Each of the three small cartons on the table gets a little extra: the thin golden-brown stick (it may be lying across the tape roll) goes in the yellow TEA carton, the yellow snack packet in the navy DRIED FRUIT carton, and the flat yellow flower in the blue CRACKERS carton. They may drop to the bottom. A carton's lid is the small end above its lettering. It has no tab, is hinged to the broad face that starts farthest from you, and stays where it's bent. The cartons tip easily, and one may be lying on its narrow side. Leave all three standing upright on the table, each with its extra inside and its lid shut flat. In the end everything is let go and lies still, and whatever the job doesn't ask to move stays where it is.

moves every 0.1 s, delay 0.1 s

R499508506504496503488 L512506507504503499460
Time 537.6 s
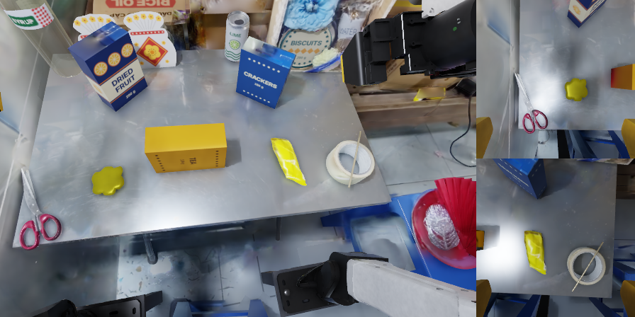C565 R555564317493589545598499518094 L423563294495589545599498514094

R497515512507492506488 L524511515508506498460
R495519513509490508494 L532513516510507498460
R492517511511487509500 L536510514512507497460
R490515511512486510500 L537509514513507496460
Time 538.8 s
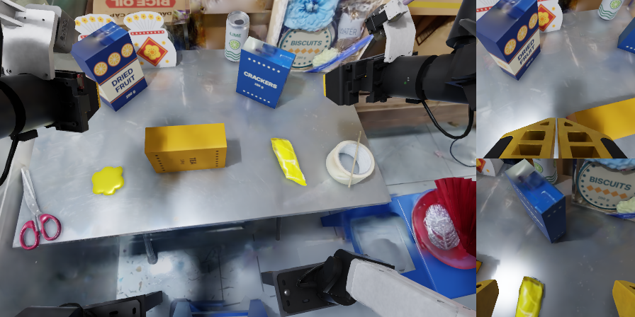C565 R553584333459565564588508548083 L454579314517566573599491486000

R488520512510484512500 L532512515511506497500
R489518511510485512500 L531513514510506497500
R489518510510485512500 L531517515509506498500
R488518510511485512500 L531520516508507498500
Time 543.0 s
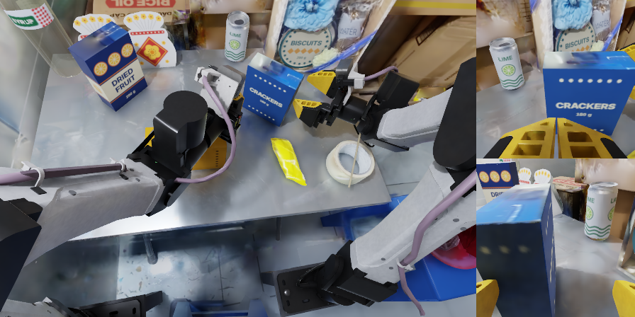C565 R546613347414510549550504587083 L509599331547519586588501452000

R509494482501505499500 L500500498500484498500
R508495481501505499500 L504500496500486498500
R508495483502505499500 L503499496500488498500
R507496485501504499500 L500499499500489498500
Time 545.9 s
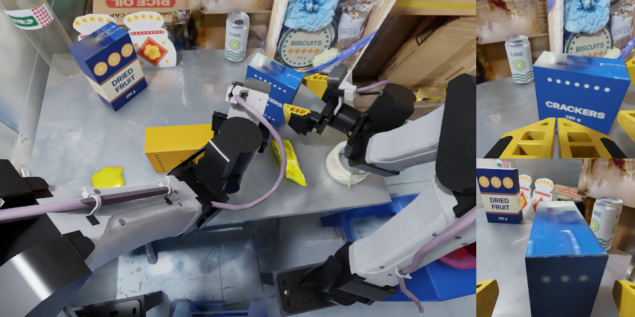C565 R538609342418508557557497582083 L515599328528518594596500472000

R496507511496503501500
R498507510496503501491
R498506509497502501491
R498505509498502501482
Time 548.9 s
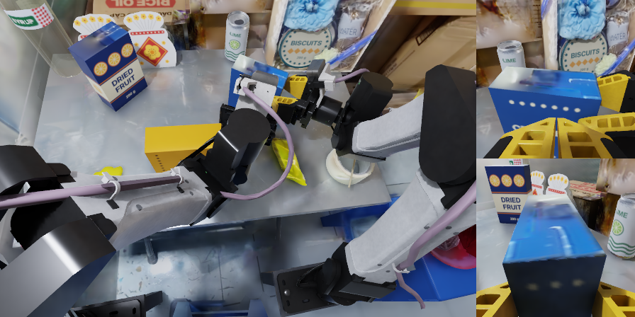C565 R529611344413510548548501588047 L519598332529516594596498471000

R497501493501496501490 L497512512
R497500493500496501490 L496512510
R497500493500496501490 L495512507499499503500
R497500493500496501490 L495511506499499503500
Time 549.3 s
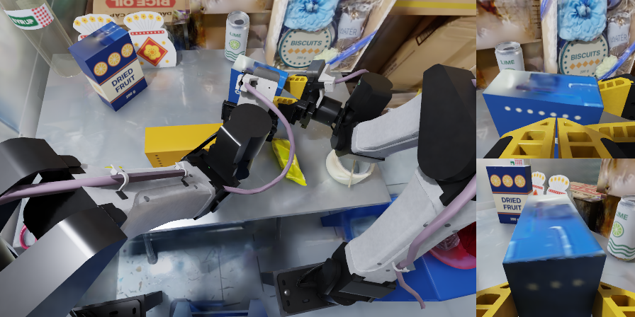C565 R529611344412509547548500588047 L519598334529516594596498471000

R497500493500496501490 L495510505
R497500493500496501490 L495510505
R498500493500497500490 L495510505
R498500494 L495508504
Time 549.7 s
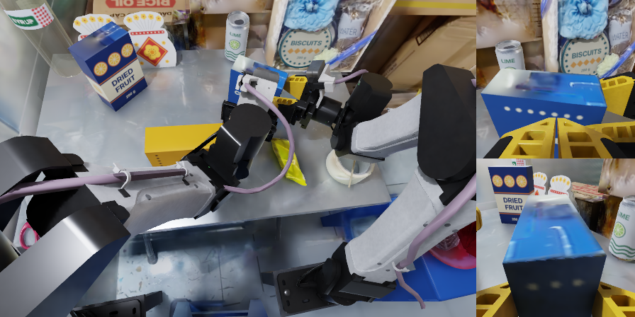C565 R529611344412509546546500589047 L518600335528517594596499471000

R499500496 L497504502
R499500497
R500500497
R500500498
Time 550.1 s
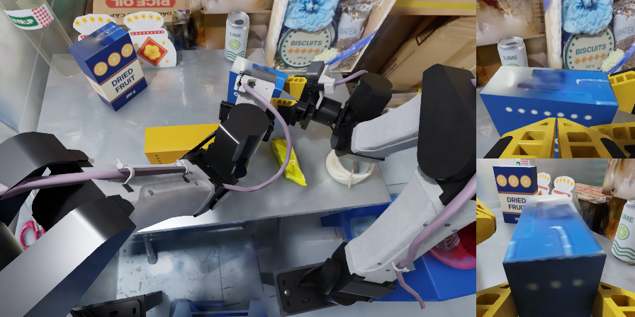C565 R529611343411509545545499589047 L518601335528517594596500472000

hold
hold
hold
L497505507502502500500
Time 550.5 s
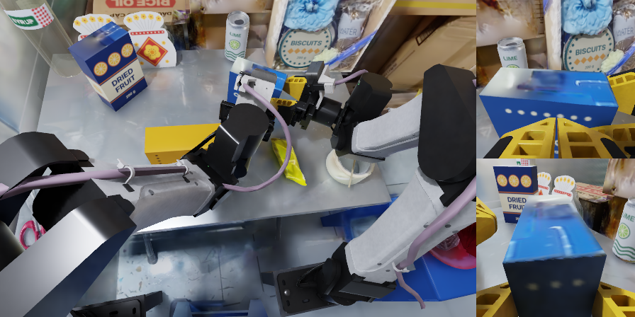C565 R529611343411509545545500589047 L518601335528517594596500472000

L493508514503503500500
L497510520502503501500
L505507521500503502500
L510499513
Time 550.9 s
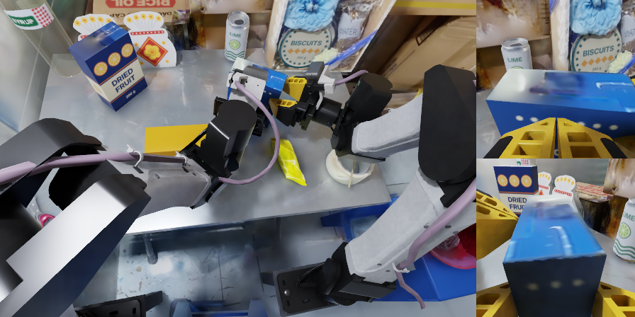C565 R529611343411509545546501589047 L516604341528515595596501471000

L509494506
R498500496 L508494503
R498500496 L507494503
R498500496 L507492503
R498500496 L507490502
R498500496 L507488501
R498500496 L506485499
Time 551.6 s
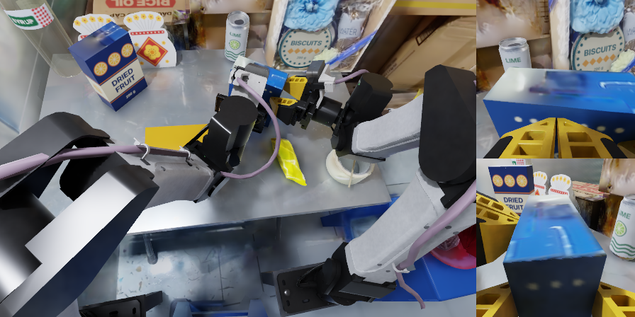C565 R529611344412510547547501588047 L516604342528515595596501471000

R498500496 L505482498
R498500496501497501490 L505478496
R498500497 L506475498502502498500
R498500497 L507472500502502498500
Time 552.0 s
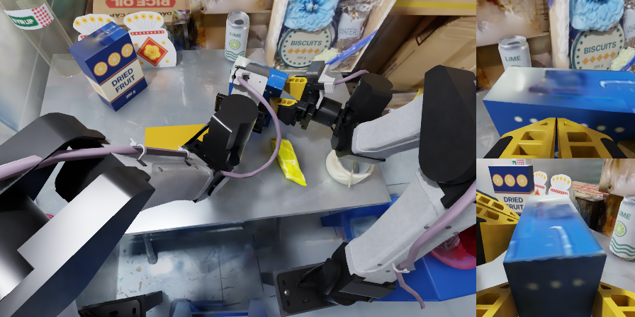C565 R529611343412509547547500588047 L516604342529517594596502471000

R498500497 L507469502503502497500
R498500497 L508466503504502496500
R498500497 L510462509505502496500
R497500497500497501490 L511460514505502496500
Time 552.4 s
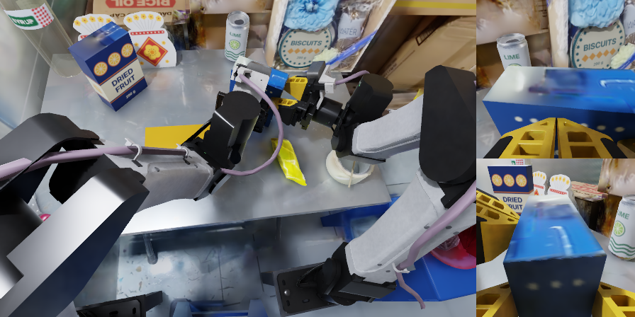C565 R530611344413510548548501588047 L517604342529520594595503470000

R496500496500496501490 L511460514506502495500
R494500495500495501490 L510459516507501494500
R493500494500494501490 L510458518507501493500
R492500493501494501490 L511458519508501493500
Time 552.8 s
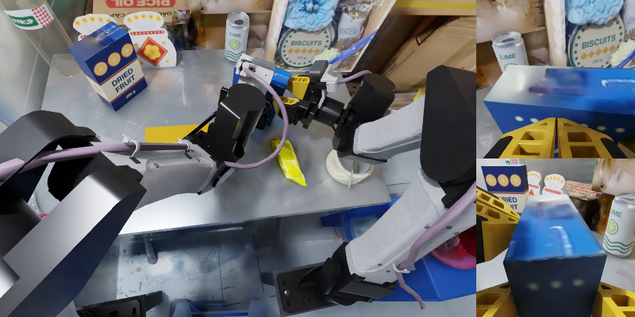C565 R531611345414510551551501586047 L518604344529524593595505469000

R490500491501493501490 L510457519508501493500
R489500489501491501490 L509457519509500493500
R487500488500490502490 L509457520509500492500
R486500486501489502490 L509457521509500492500
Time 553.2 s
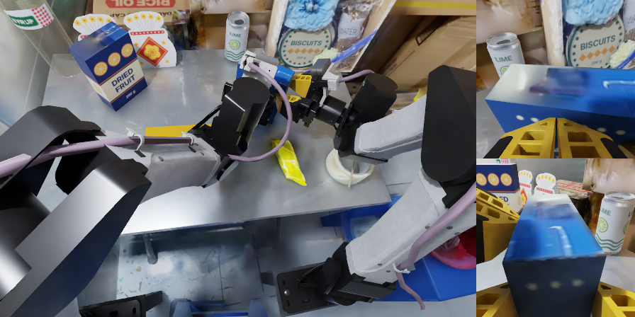C565 R533611347417511554555500584047 L520604346529524593595505469000

R484500485501488502490 L507457519509500492500
R482500483500486502490 L505457516509500492500
R481500481501485502490 L504457514509500493500
R481500481501485502490 L504458513509499493500
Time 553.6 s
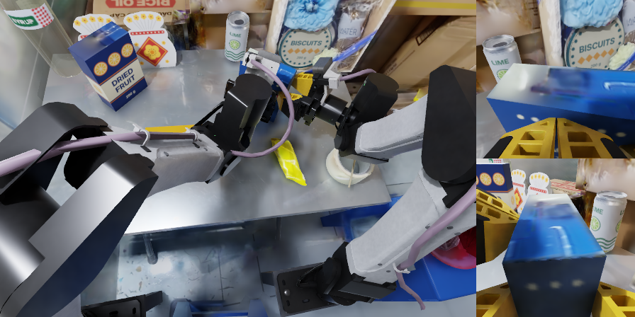C565 R534611348418511556557500582047 L521604348530524592595505468000

R481500480501485502490 L504458513509499493500
R481500481501485502490 L504458513509499493500
R481500480501485502490 L504458513509499493500
R481500480501485502490 L504458513509499493500
R481500480501485502490 L504458513508499493500
R481500480501485502490 L501462501508505492500
R481500480501485502490 L499465492508510492500
R481500480501485502490 L497469484508513492500
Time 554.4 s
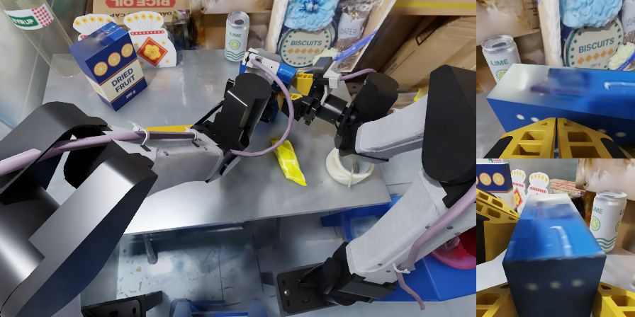C565 R534611348418511556556500583047 L520604348533522592594503465000

R481500481500486502490 L497469483507512494500
R483500484500488502490 L499475487506508495500
R485500488500491502490 L501480492505505496500
R486500489500492502490 L502484494505503496500
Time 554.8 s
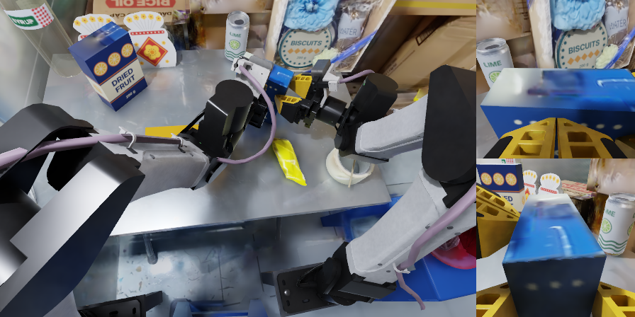C565 R532611345415510551551499586047 L519604344541519589591501458000

R487500490499492502490 L502487495504503497500
R487500491499492502490 L502490496503502497500
R487500492499493502490 L502492496503502498500
R487500492499493502490 L502496497503502498500
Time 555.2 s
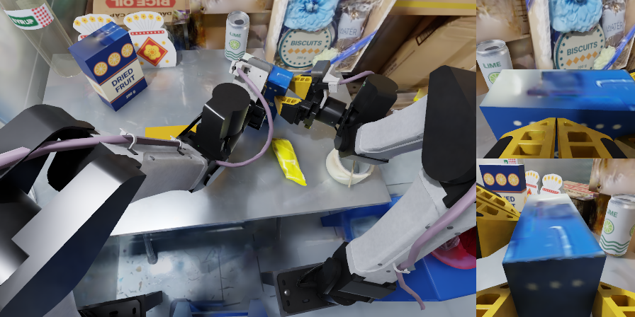C565 R532611345414510550551499586047 L519603344542517589591501458000

R488501492499493501490 L502499497502502498500
R488500493500493501490 L502499497
R488500493500493501490 L502498497
R488500493500493501490 L502498497
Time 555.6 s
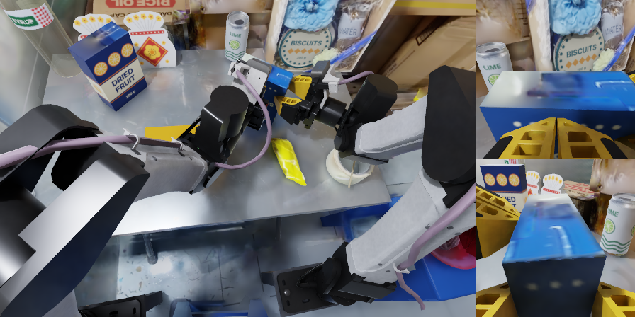C565 R532611345414510550551500586047 L519603344542516590591501458000

R488500493500493501490 L502499497
R488500493500493501490 L502498497
R488500493500493501490 L502498497
R488500493500493501490 L502498497
R488500493500493501490 L502498497
R488500493500493501490 L503496492501499498500
R488500493500493501490 L503493487501497498500
R488500493500493501490 L506493498501497498500
R488500494499494501490 L510493509500497498500
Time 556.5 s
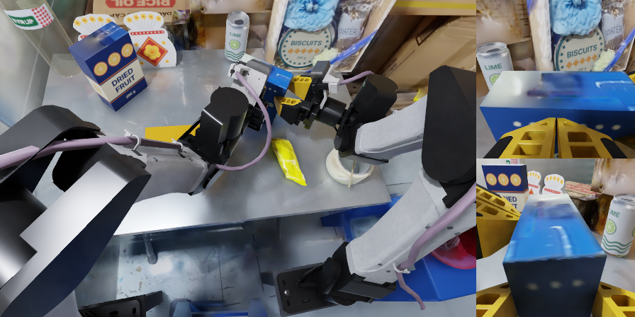C565 R532611344414510549550499587047 L519603343540515590591501459000

R489500494499494501490 L509492509
R488500494500494501490 L509492507
R487500492501493501490 L508492503
R487500491500493501490 L508492503
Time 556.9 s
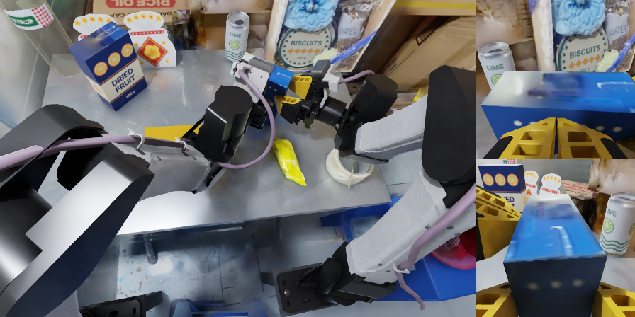C565 R532611345415510551551500586046 L519603344539516591592502460000

R487500491500492501490 L508490503
R487500491500492501490 L508488503501500497500
R487500491501492501490 L507485501501500497500
R487500491501492501490 L506483499501500497500
R487500491500492501490 L505479497501500497500
R487500491500492501490 L504475495501500497500
R487500491500492501490 L505471497501500497500
R487500492500493502490 L506468499502500496500
R488500492500493502490 L507465502504500495500
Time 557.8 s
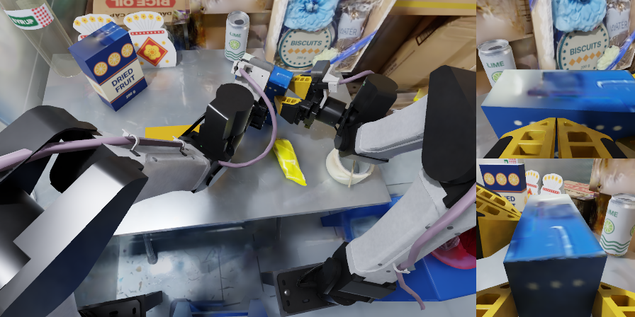C565 R532611345414510550551499586046 L519603344539519590592502460000

R488500492499493502490 L508462503504500494500
R488500492499493502490 L511459509505500494500
R487500492500492501490 L513457513505500494500
R487500491500492501490 L513457513506500493500
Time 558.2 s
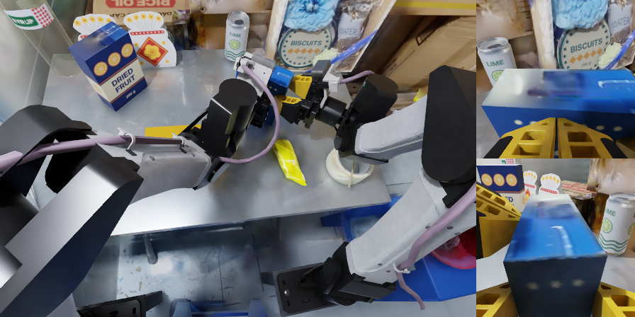C565 R533611346415510552552501585046 L519603345537523590592503461000

R486500489501491501490 L514456514507501492500
R485500488501490501490 L516455515508501491500
R485500487501490501490 L518454516508502491500
R483500485501488502490 L518454515509502491500
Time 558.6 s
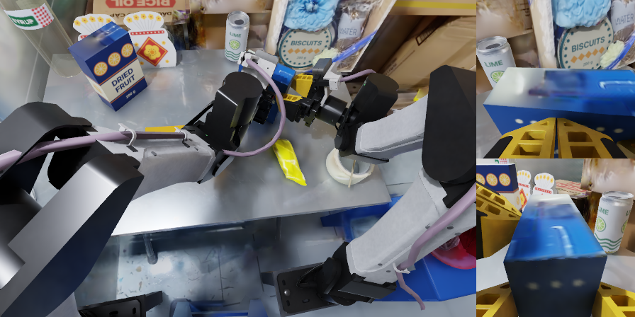C565 R534611347417511555555501583046 L521603347537524590592504461000

R481500483501487502490 L517454515509502491500
R480500482501486502490 L517454516509502491500
R478500480501485502490 L516454516509502491500
R477501479501483502490 L515454514509502491500
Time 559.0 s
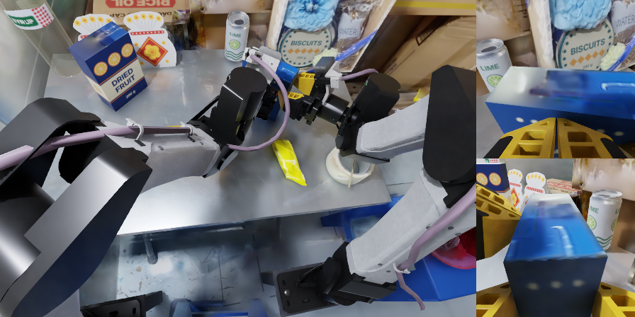C565 R535611349420511558559500581046 L522603349537524590592504461000

R475501477501482502490 L513454512509502491500
R474500476501482502490 L513454510509502491500
R474500475502482502490 L512454510509502491500
R474500475502482502490 L512454510509502491500
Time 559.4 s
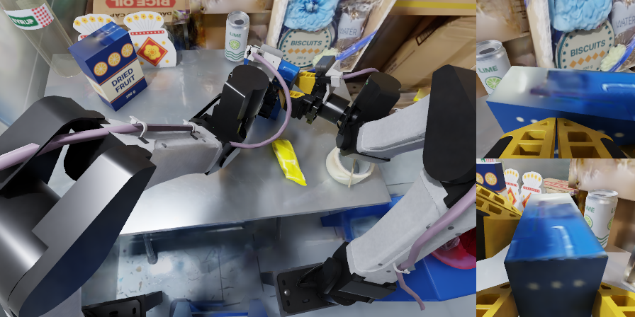C565 R536611349420512559560500580046 L523603350537524590592504461000

R474501475501482503490 L512454510509502491500
R474501475501481503490 L512454509509502491500
R474501475501481503490 L512454509508502491500
R474501475501481503490 L512455509508502491500
R474501474501481503490 L512455509509502491500
R473501474501481503490 L512455508509502491500
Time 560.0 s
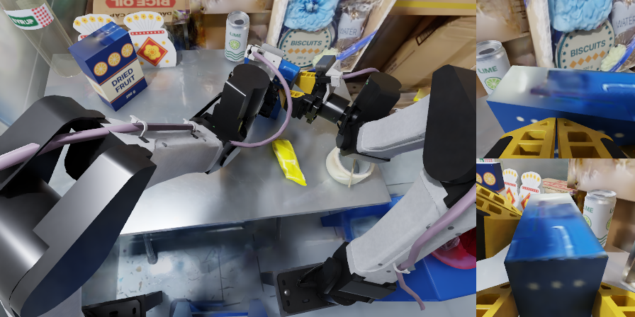C565 R536611349420512559560500580046 L523603350537524590592504461000

R473501474501481503490 L511455508509502491500
R473501474501481503490 L506458497509503491500
R474501474501481503490 L501460485509504491500
R473502474500481503490 L497464476508505491500
R475502476500482502490 L495466471506505492500
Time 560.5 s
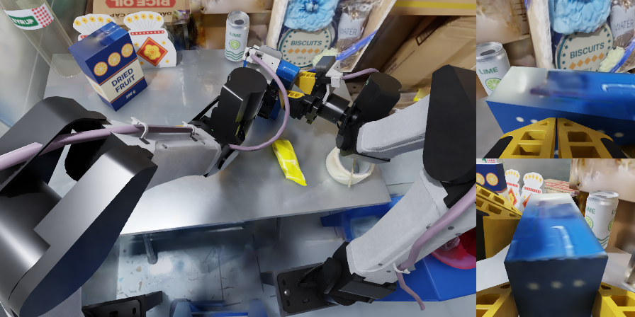C565 R535611347418511556557500582046 L521603348538521590592503461000

R478500482501485502490 L496466473506505493500
R483500487501489502490 L500472481506504493500
R486500491500492502490 L502479488505503494500
R490501494500494501490 L504484492504503495500
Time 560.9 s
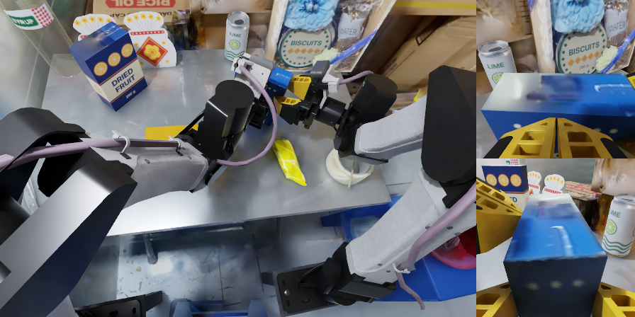C565 R531610344413509549549500587047 L518602343539519590591502460000

R491501495499495501490 L505487493503503495500
R491501495500495501490 L505490493503503495500
R491501496500495501490 L505493494503503496500
R492501496500496501490 L506496494502503496500
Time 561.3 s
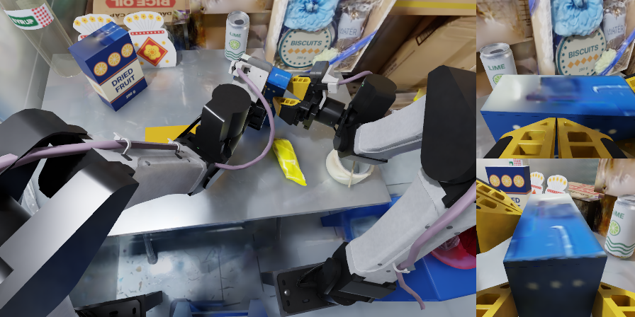C565 R531610344413509548548500588047 L518601342540515590591501459000

R493501497500496500490 L506502494501503497500
R493500497500496500490 L505507494498503499500
R493500497500497500490 L504512494497502500500
R498500502 L503512494497502501500
